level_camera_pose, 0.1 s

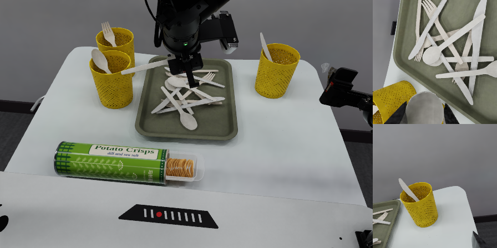R 297 305 397, -1 18 98, 98 22 -3, 88. L 0 350 509, 2 82 57, 25 54 -80, 30. Camera 507, 2 73 68, 100 -3 0
R574576349499518598598522497088 L500587377502582557525554420030

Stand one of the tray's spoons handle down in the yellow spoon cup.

L497584380504577564542556429000
